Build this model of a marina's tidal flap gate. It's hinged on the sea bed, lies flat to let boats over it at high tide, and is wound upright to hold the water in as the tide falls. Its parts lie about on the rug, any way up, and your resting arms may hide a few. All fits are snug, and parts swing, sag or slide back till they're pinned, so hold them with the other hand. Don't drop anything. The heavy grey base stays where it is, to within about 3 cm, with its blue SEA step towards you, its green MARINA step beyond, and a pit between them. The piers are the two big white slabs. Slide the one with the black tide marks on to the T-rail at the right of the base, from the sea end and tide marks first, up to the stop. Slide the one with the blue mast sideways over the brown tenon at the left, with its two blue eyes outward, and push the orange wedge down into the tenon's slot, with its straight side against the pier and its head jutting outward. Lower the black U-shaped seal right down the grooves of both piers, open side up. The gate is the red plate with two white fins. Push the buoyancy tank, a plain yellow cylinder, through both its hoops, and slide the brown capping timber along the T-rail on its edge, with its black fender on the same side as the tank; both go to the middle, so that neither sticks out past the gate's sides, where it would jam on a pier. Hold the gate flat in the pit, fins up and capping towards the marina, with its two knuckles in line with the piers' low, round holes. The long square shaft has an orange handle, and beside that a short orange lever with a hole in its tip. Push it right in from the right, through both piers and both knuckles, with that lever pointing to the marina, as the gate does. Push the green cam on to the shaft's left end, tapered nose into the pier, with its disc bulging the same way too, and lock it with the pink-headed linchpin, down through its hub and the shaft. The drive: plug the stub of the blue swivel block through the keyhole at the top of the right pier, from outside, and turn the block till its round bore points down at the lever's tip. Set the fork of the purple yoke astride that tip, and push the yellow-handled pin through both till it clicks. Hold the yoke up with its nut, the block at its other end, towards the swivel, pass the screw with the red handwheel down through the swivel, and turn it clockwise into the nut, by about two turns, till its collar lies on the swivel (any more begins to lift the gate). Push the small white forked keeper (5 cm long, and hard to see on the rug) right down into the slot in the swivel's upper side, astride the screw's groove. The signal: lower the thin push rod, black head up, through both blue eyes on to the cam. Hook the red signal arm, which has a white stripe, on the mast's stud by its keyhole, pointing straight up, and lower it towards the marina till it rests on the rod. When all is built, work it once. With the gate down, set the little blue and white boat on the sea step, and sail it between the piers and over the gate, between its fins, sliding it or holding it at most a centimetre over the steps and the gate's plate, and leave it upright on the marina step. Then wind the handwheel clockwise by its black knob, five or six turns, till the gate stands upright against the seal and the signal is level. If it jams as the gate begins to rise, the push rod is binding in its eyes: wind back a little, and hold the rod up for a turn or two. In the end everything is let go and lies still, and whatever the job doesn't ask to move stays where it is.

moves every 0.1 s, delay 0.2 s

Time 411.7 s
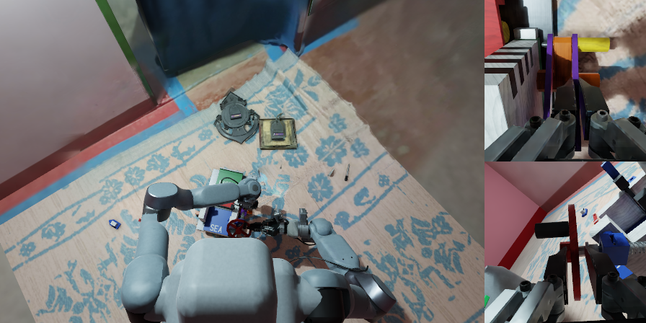C570 R505836301401512507513571569018e603769230 L505873326500600496597499477005e429756307

R529497499
R527497499503498497516
R521497499505496495516
R510494499509493493511e517484509
R501493500513491491500e517483512
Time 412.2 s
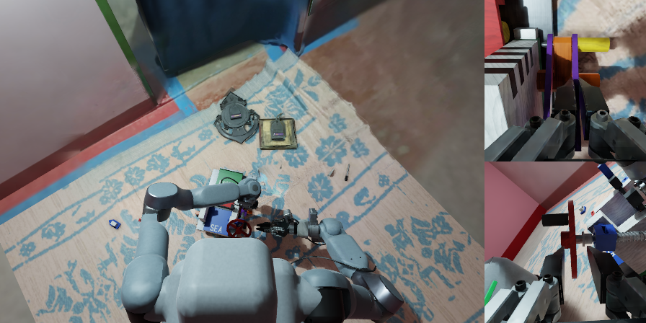C570 R516835299401515504514569571031e608764231 L505873326500600496597499477005e429756307

R495492499514489490500
R493492498513489491500
R494491499514489491500
R494491499514489491500
R493491499514489491500
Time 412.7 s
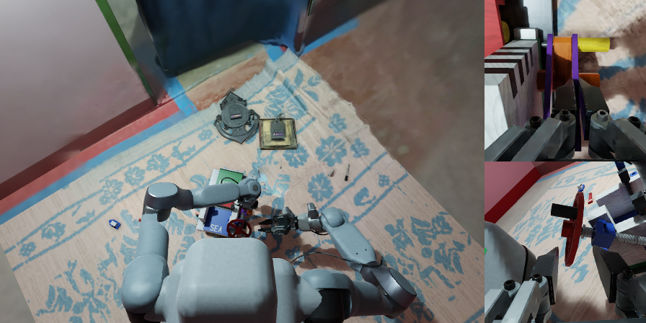C570 R516832299406532493510547588033e614758235 L505873326500600496597499477005e429756307

R493491499514489490500
R494491498514489490500
R494490499514489491500
R493491498513489491500
R493491499513489491500
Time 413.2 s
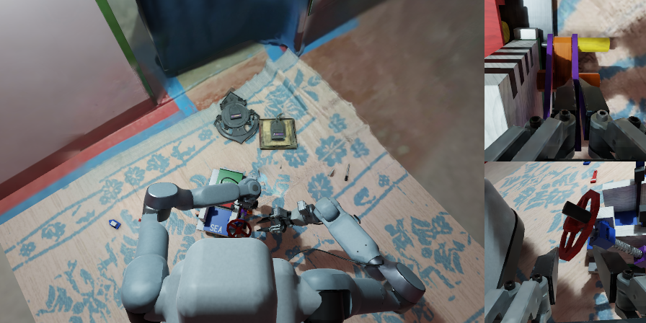C570 R514829299417553486496521598033e619752239 L505873326500600496597499477005e429756307

R493491499514489491500
R494491499514490491500
R493491498514489491500
R493491498514489491500
R493491498514489491500
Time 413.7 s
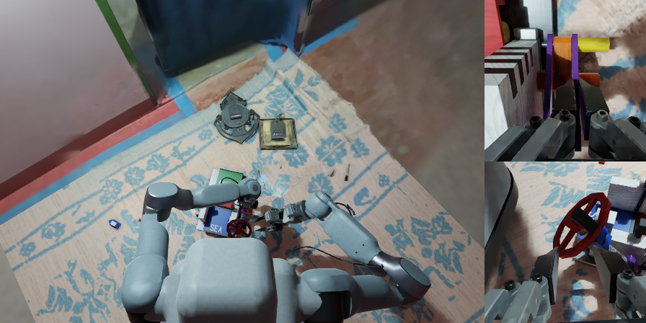C570 R512826299430571487479498598033e620749243 L505873326500600496597499477005e429756307

R493491498514489490500
R493491497513489491500
R492490497513489491500
R493491497513489491500
R491490497514489492500
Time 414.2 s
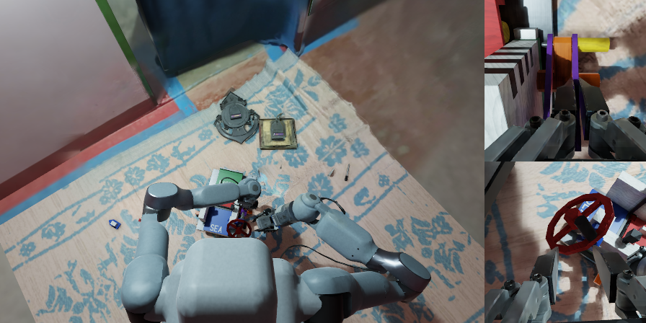C570 R510824298445584494461481590033e620748247 L505873326500600496597499477005e429756307

R492491497514489491500
R491491496513489491500
R491491497513489491500
R492491496513489491500
R492492496512489492500
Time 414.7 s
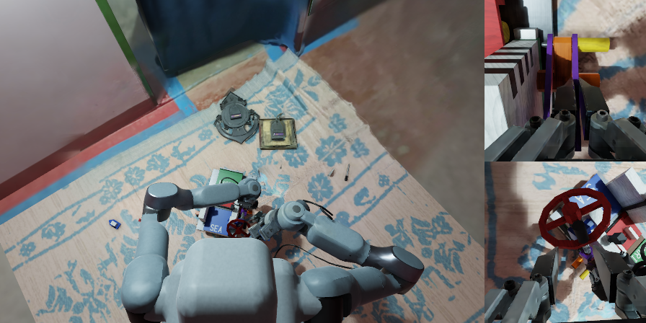C570 R508820299463592509438468572033e617751254 L505873326500600496597499477005e429756307

R492493496512489492500
R493498498509492494500
R492502497505495497500
R496505500504497497500
R497506500502498498500e498499510
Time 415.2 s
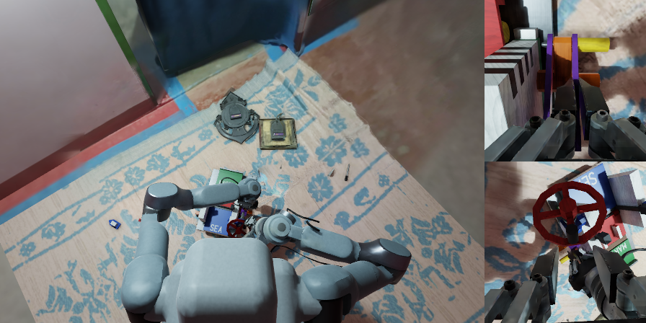C570 R505819298471594520426465558033e614754260 L505873326500600496597499477005e429756307

R498507500e500497509
R499505502
R500502501
hold
hold
